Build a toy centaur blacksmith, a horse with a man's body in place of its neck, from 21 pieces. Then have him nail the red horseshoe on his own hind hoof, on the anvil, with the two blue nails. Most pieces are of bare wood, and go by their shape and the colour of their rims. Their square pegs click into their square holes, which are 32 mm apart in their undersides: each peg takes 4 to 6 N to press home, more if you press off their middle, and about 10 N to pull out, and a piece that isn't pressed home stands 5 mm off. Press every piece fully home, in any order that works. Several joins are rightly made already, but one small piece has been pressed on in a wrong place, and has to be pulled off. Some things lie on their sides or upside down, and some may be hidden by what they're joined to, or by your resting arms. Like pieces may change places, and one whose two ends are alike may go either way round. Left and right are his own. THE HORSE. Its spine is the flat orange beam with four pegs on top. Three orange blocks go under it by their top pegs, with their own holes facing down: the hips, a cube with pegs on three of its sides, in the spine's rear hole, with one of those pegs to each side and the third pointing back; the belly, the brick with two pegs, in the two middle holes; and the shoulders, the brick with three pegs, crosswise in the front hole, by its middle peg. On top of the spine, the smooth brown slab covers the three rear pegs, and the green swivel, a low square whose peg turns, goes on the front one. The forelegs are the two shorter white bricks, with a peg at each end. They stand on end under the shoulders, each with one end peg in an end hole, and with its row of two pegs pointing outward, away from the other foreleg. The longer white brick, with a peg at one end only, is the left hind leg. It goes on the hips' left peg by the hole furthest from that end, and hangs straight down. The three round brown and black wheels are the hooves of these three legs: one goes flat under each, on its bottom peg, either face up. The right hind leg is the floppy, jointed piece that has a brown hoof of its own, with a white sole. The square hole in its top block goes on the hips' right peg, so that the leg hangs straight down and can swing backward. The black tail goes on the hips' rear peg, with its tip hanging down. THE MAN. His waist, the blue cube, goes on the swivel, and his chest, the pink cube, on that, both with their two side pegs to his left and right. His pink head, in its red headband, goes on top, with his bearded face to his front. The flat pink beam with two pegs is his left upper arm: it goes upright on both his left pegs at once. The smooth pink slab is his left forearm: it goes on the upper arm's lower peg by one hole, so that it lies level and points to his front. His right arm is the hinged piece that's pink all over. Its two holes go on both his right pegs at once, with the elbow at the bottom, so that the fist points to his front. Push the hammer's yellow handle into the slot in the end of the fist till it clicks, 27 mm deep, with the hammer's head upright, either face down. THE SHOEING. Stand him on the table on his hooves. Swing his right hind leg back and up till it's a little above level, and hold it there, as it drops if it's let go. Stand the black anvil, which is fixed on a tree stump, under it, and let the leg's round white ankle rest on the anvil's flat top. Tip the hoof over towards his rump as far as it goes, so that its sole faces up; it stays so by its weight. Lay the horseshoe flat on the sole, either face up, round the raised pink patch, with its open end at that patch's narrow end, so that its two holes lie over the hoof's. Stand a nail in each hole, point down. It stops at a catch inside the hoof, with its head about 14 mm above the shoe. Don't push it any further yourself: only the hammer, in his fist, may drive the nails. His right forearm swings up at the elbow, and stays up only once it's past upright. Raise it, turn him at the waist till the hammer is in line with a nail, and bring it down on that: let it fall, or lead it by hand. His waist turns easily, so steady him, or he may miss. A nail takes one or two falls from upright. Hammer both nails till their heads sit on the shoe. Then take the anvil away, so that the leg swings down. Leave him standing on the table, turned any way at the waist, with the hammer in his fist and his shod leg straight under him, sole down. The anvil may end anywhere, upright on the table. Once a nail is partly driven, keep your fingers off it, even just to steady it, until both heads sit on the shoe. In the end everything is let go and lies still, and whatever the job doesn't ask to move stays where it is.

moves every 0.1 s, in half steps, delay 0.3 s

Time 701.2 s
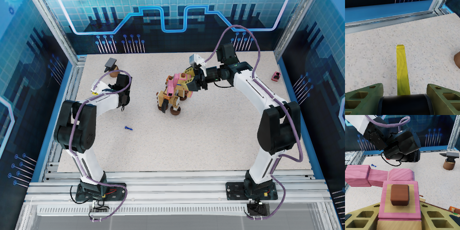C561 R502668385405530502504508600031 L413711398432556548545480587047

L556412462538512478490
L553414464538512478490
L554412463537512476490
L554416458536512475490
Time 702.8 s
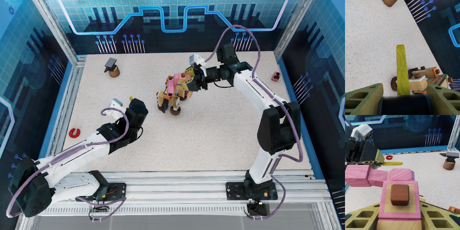C561 R502668385405530502504508600031 L458688367493550586553429546047

L528420458531500471490
L532414461532500465490
L532410461533500462490
L528410463533500462490
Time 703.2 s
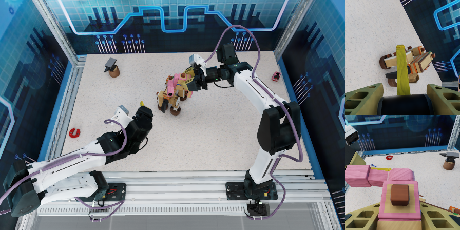C561 R502668385405530502504508600031 L468684358508545589552422535047

L528408463532500458490
L530406462531500456490
L528406463529498456490
L524406468527498457490
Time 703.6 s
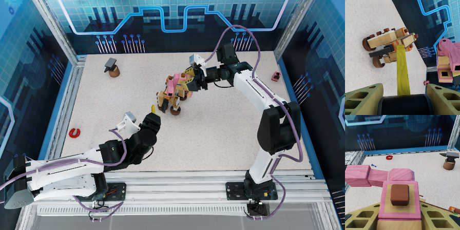C561 R502668385405530502504508600031 L478680349523537590548415523047

L517414475525496461490
L511424481523494466490
L507430486519492471490
L497436492516490473490
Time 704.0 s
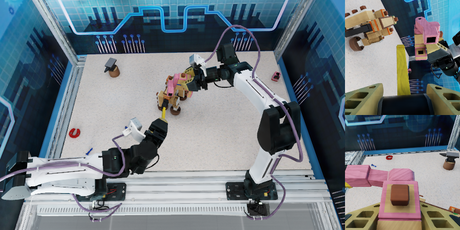C561 R502668385405530502504508600031 L488673341536525590537408511047

L488440508513488475490
L482446521510488479490
L481452526510488482490
L484456527509490485490
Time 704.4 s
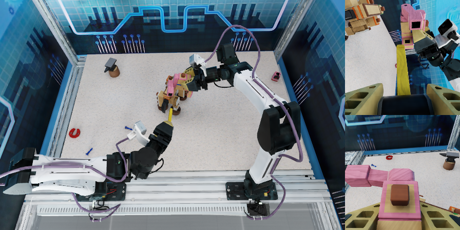C561 R502668385405530502504508600031 L493670337542517589530405504047

L487458525509492485490
L489458524509494485490
L490458521506494484490
L488458515506494484490
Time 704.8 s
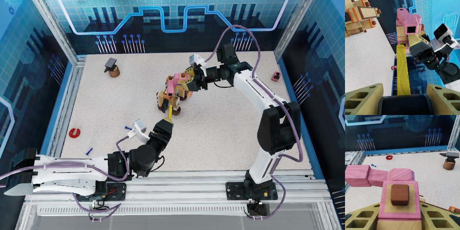C561 R502668385405530502504508600031 L493669340540514590527404503047

L487458509506494484490
L485456507506494484490
L484456508507492486490
L484458508507492486490
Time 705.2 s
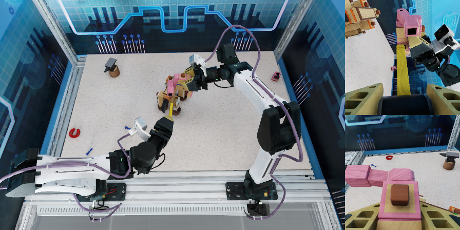C561 R502668385405530502504508600031 L493669342541514590527404503047

L482458509507492486490
L482458509506492487490
L482460509506492487490
L482460509506492487490
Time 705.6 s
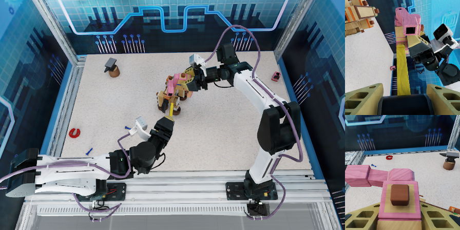C561 R502668385405530502504508600031 L493668342541513590526404502047

L481460507506492487490
L481460507506492487490
L481460507506492487490
L481460507506492487490
L481460507506492487490
L483460506506492487490
L484464505504492488490
L489472505503494491490
L489478505503494493490
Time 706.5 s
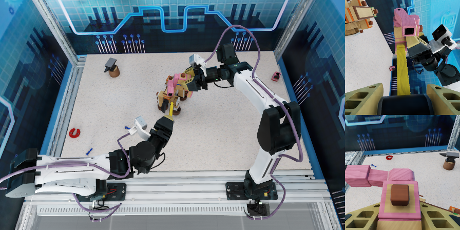C561 R502668385405530502504508600031 L493667342541512590525403502047

L489478505503494493490
L491480504503494493490
L491480504503494493490
L491482504501494494490
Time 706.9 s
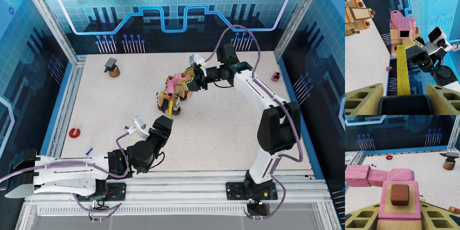C561 R502668385405530502504508600031 L493666342541511590523403501047

L491482504501494494490
L491482504502494496490
L491482504502494496490
L491482504502494496490
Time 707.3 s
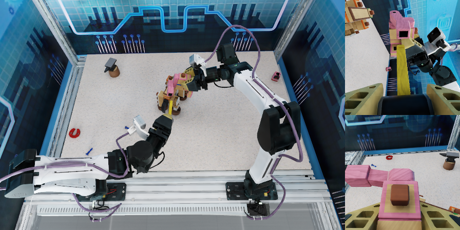C561 R502668385405530502504508600031 L493666342542510590523403501047

L491482504501494494490
L491484504501494494490
L491484504501494494490
L492484503501494494490
L492484503501496494490
L492484503501496494490
L494484502501496494490
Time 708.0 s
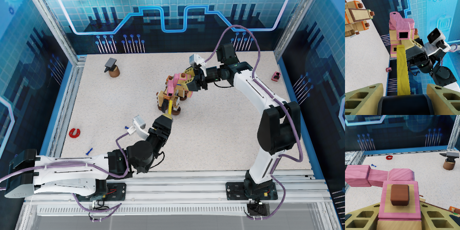C561 R502668385405530502504508600031 L492666342541510591523403501047

L491478504502494492490
L489470505503492491490
L489472505503492491490
L491472504502494492490
L492474503502494492490
L492476503502496492490
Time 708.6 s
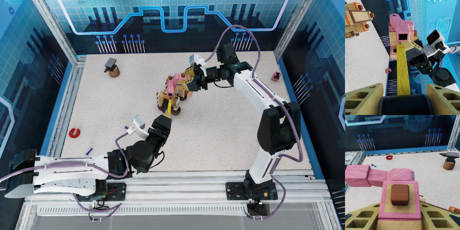C561 R502668385405530502504508600031 L492665343540510591522403501047

L497482502501498494490
L500488500501500497490
L500492500
L500490500
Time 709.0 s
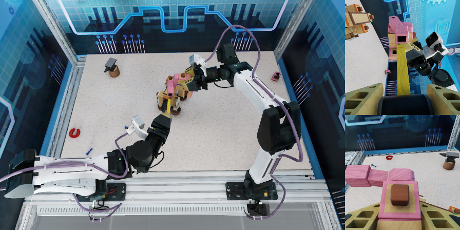C561 R502668385405530502504508600031 L491665343539509592522402501047

L500490500
L500490500
L500490500
L500490500
L500490500
L500492500
L500492500
L500492500
L500492500
L500492500
L500492500
L500492500
L501492502
L501494502
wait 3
L503502505
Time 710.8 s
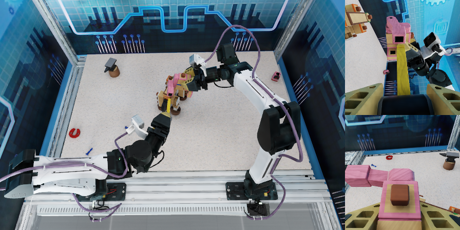C561 R502668385405530502504508600031 L491663343539509592521402500047

L504502509
L506504513
L510506512499500503490
L515508512
L516510511
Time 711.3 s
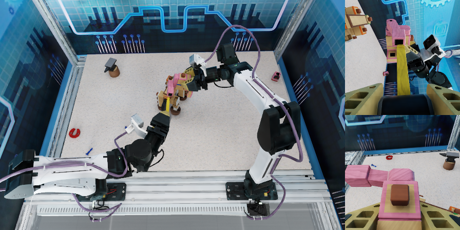C561 R502668385405530502504508600031 L490663344537508592520402501047

L515512512
L513512513
L514510507499506503490
L515510502499506503490
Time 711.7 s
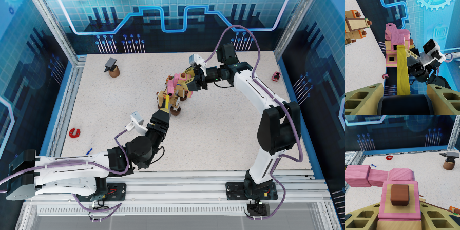C561 R502668385405530502504508600031 L490663346536508593520402501047

L515510497499506503490
L515510497499506503490
L513510499
L513510499
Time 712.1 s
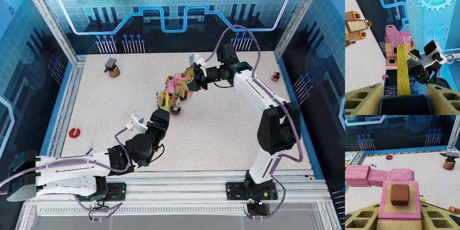C561 R502668385405530502504508600031 L490663348536508593520402501047

L513512499
L513512499
L512512500
L512512500
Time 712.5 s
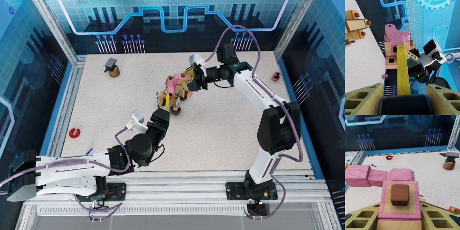C561 R502668385405530502504508600031 L491663348536508593520402500047

L512512500
L513512499
L513512499
L512512500
L511512498
L511512498
L511512498
L511512498
L511512498
L511512498
L509510499
L504506500
L503504498
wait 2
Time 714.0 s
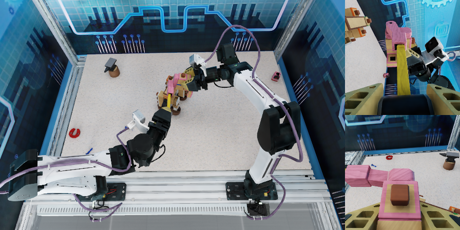C561 R502668385405530502504508600031 L492664348538509592521402501047

L502504499
L504506500
L504506500
L504506500
L502504499
L502504499
L502504499
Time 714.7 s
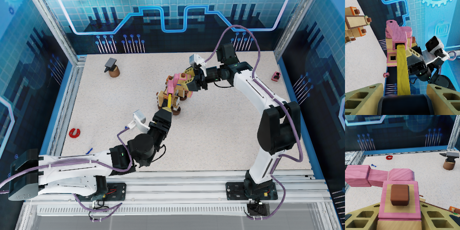C561 R502668385405530502504508600031 L492664348538509592521402501047

L502504499
L502504499
L502504499
L501504497
L499504498
L499504498
hold
hold
hold
L499504498
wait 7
L500504500
hold
L502500499
hold
hold
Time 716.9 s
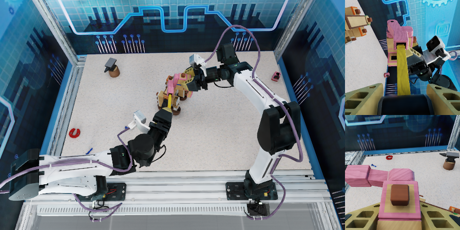C561 R502668385405530502504508600031 L492665348538509592521402501046

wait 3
L499500506
L499500510
L501500513
L502502518
L503502519
L506500520
L505498518
L505496518
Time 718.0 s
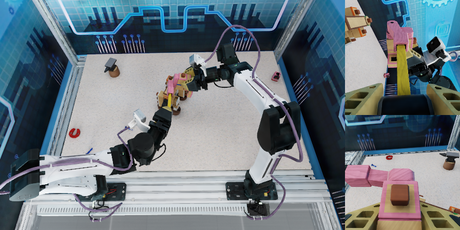C561 R502668385405530502504508600031 L492665349538509592521402501046

L504494514
L505492511
L504490507
L504490507
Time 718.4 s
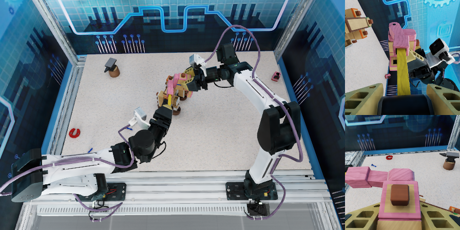C561 R502668385405530502504508600031 L492666352538510592522403501046

L504492507
L504490507
L504490507
L504490507
L504490507
L504490507
L503490505
L502490503
L501490502
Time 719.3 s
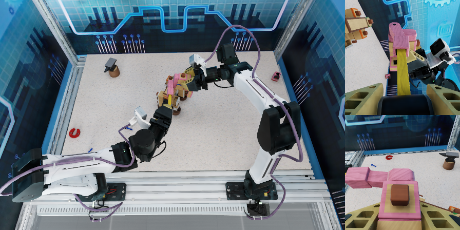C561 R502669386405530502505508600031 L492666352538510592522403501046

L501490502
L501490502
L501490502
L501490502
L501492502
L500496500
